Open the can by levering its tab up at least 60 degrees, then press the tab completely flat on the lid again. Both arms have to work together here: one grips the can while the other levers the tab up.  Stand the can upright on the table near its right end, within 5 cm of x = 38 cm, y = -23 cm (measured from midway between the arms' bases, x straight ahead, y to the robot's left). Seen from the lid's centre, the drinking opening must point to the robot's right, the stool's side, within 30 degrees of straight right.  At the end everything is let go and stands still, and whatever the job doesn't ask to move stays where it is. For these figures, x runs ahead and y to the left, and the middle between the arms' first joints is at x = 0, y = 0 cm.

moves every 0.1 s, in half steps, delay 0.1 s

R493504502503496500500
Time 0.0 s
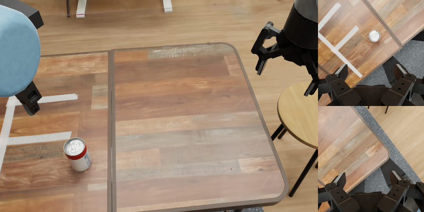C552 R557609346498600500582501443085 L435608334501600501581500441085

R485508502504492501500
R466520504512484505500
R454528506516478506500
R432542508524468509500
R420548510527462509500
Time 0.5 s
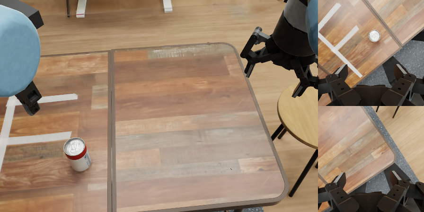C552 R550613348494599509588509454085 L435608334501600501581500441085

R397560511536452511500
R387566513539446511500
R376572513542440514500
R374574512542438514500
R371574506543438515500
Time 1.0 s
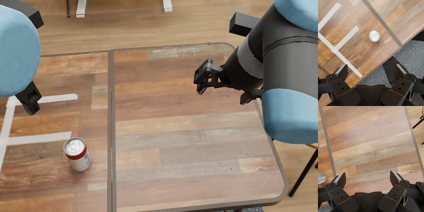C552 R525627351476591533597526500085 L435608334501600501581500441085

R373574502544438514500
R374574495544438514500
R375576488544438514500
R376576478542440514500
R377576471542440514500
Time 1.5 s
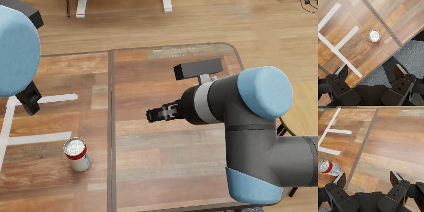C552 R497642351447572545580526554085 L435608334501600501581500441085

R380574465542440514500
R382574459542440514500
R395566460536448511500
R407560463532452510500
R427546473526462508500
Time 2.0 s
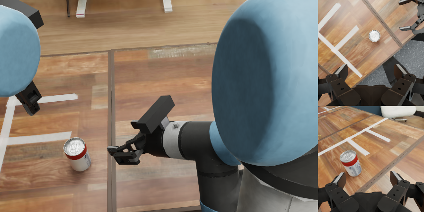C552 R473656345424554537550511586085 L435608334501600501581500441085

R440540477521468506500
R458526483514480505500
R471520487510486504500
R488508492504494501500
R494506495
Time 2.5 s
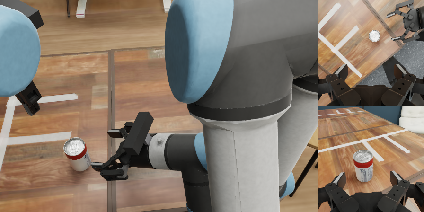C552 R462662341415545529532499595085 L435608334501600501581500441085

R498502496
R498502496
R501502496
R501502496
R501502496
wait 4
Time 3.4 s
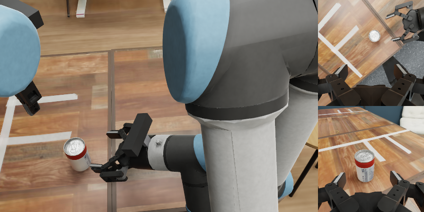C552 R462662340416545528532499595085 L435608335501600501581500441085

hold
R491504495
R484508491
R463518490
R452526493
R442532504
R442532512
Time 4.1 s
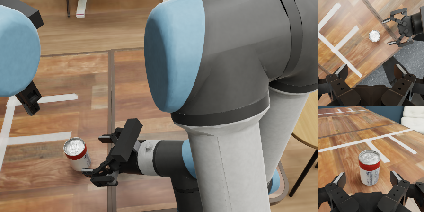C552 R454667339416546528532500595085 L435608335501600501581500441085

R447528516
R454524514
R469516510499500501460
R478512507499500501460
R489506503500500500460
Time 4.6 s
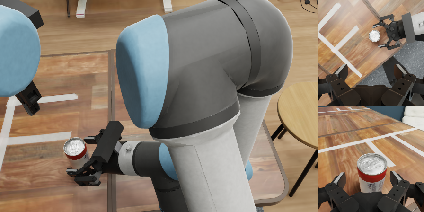C552 R446671342415545528532500595069 L435608335501600501581500441085

R493502502500500500460
R497500500500500500460
R497500500500500500460
R499500501500500500460
R499500501500500500460
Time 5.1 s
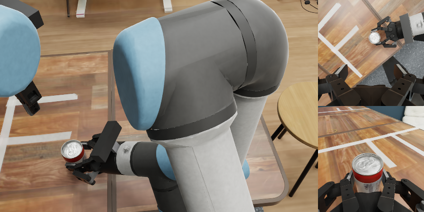C552 R445672342415545528532500595050 L435608335501600501581500441085

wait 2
R500494500
R500490500
R507480501500498500490
R516476504500496500490
R534470507500490500490
R548470509501486501490
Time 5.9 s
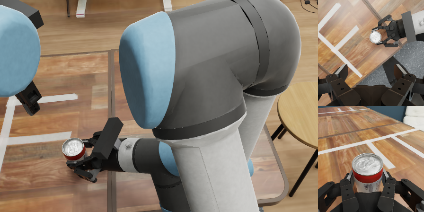C552 R447668342415546526529501596050 L435608334501600501581500441085

R570474513501480501490
R581482515501476501490
R587486518503476500490 L511504502503502497500
R584488518503476500490 L523508505504504493500
R576490516503480500490 L553518511509510484491
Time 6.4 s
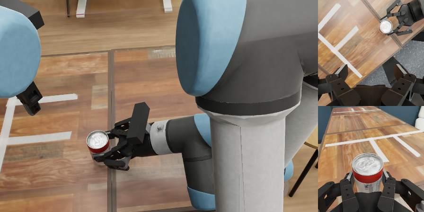C552 R465665345412546510512501599050 L437608335503600502580499441085

R571490514501480501490 L573524516513514480491
R566492512501482501490 L608536524520520470480
R564492513501482501490 L627542528526524464488
R566492514503482500490 L646548531528528458477
R569492517503480500490 L650548530529528456487
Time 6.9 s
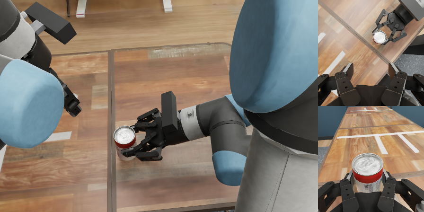C552 R478664348411545498498501600050 L457615340524596514571493430065

R577492517503476500490 L651548531527528457476
R581494518503472500490 L653550530527528457488
R598496520503466500490 L651550531528530458476
R610498523503460500490 L651552528529530456486
R630500525501450501490 L650552530528528458476
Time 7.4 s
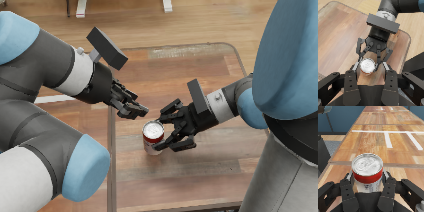C552 R497663351413545479477501597050 L491626347559577525550490414035

R640502526500444500490 L648552528527528457488
R651504528500438500490 L645550528527526459478
R652504527501438499490 L640550526525526461489
R645506526501440501490 L623550524520520470484
R638506524500444500490 L608550521515518475494
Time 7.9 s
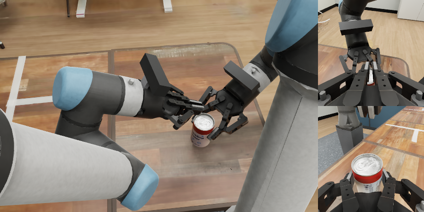C552 R529664356431545443436500577050 L524638354584549523529497404007

R611506521500454500490 L586546517508510486494
R593506518500462500490 L571544514505506491500
R556504511500476500490 L551538509
R537504507500486500490 L541534508
R513502501 L527522506
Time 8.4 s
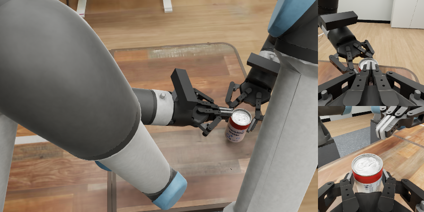C552 R551665360453546425415500553050 L542648357590539520522500402002

R506502500 L517514505
L509506503
L506502503
hold
hold
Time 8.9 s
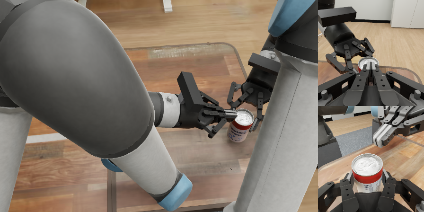C552 R551665360453546424415500553050 L544650358590539520522500402002

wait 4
L507506507
L513512515
L515514514
L512512508
L507510501
L507508501
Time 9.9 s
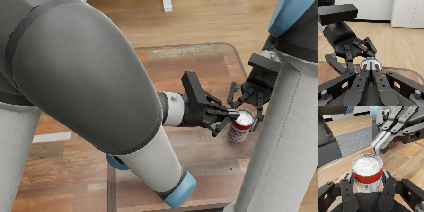C552 R551665360453546424415500553050 L546653360590539520522500402002

L503506500
L503506500
L501506501
L501508501
L500506500
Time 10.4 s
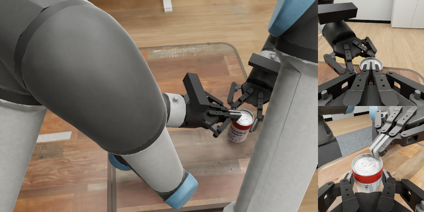C552 R552666360453546424415500553050 L547653360590539520522500402002

L500506500
L503506500
L504506501
L506506500
L506504500
L504504498
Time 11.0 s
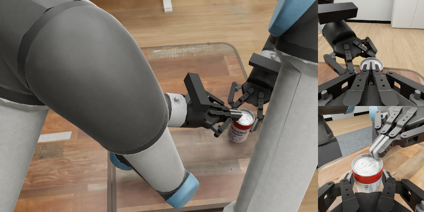C552 R552666360453546424415500553050 L548653360590539521522500403002

L503504500
R497498500 L501504499
R496498499 L501504499
R496498499 L501504499
R496498499 L503506497
R496498499 L503504497
R496498499 L501504499
R494498500 L501504499
R494498500 L501504499
R496498499 L501504499
R496498499 L501504499
R496498499 L501504499
R496498499 L501502499
R496498499 L500498497
R496498499 L501496499
R496498499 L503492497
R496500499 L503492497
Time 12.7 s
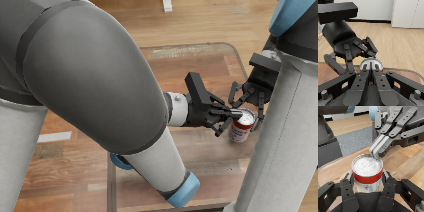C552 R552665360453546424415500553050 L548653361590539520522500403002

R496500499 L503488497
R496500499 L504490498
R496500499 L504488498
R496500499 L507488498
R496500499 L507488498
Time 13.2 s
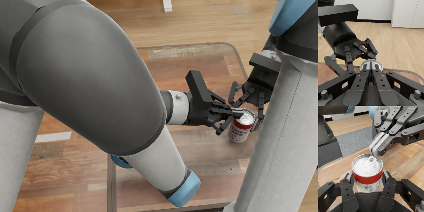C552 R552665360453546424415500553050 L548652361590539520522500403002

R496500499 L508488500
R496498499 L508490500
R496498499 L511490500
L511494500
L511496500
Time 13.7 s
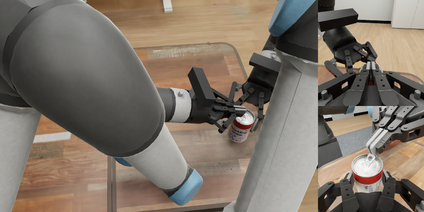C552 R552665360453546424415500553050 L550650361590539521522500403002

L508498500
L507500498
L504502498
hold
L500504497
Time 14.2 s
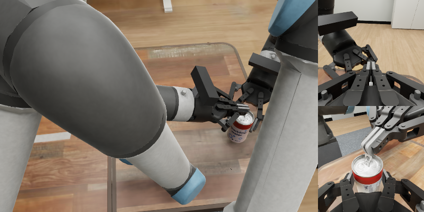C552 R552665360453545424415500553050 L551649361590538521522500403002

L500504497
L500504497
L500504497
L500504497
L500504497
L499506499
L499506499
L499506499
L500506497
L499500499
L497496497
L500492497
L504490498
L510494501
L511496502
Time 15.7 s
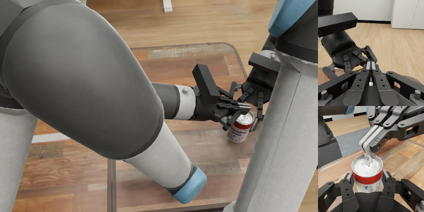C552 R551665360453545424415500553050 L552648361590539520522500402002

L507506501
L501512501
L493516499
L487512496
L483512495
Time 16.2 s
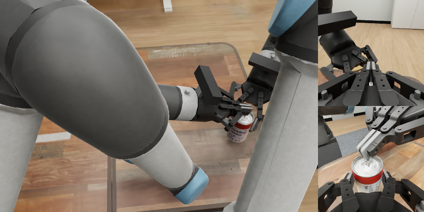C552 R552665360453546424415500553050 L552649361590539520522500402002

L483514495
L484516496
L486516498
L489516498
L490512499
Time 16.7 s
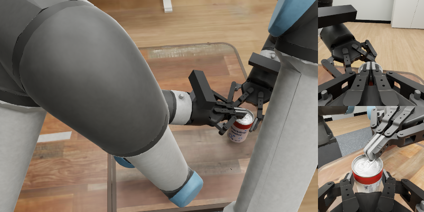C552 R552665360453546424415500553050 L550652360590539520522500402002

L493510499
L494508500
L496508499
L496508499
L496506499
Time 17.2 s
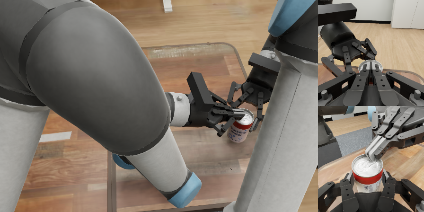C552 R552665360453546424415500553050 L549653360590538520522500402002

L494504500
L491496497
L489488498
L480480495
L472476495
L477482495
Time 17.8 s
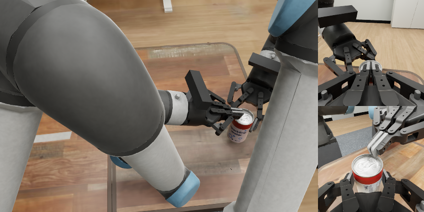C552 R551665360453546424415500553050 L547650360590539520522500402002

L489490498
hold
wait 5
R501506501 L489492498
R501512501 L480484495
R500522500 L461468492500500500514
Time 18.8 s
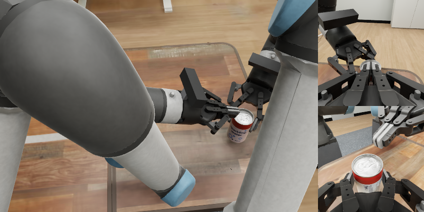C552 R552666360453546424415500553050 L544648359590539520522500402002

R500526500 L450456489500500500514
R500526500 L444452489500500500534
R500522500 L450456489500500500523
R499514499 L454462490500500500540
R500510497 L456464489500500500530
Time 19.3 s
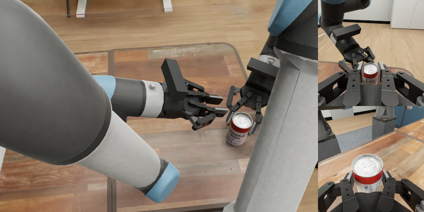C552 R552671361453546424415500553050 L533639357590539520522500402036

R500506497 L457466490500500500540
R500508497 L459466492500500500534
R499506499 L470474494500500500529
R499504499 L479480497500500500517
L491492497500500500507
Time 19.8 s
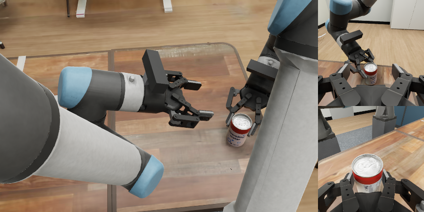C552 R552671361453546424415500553050 L525632355590539520522500402085

L496496499
hold
hold
hold
R499502499500500500535
R500500500500500500535
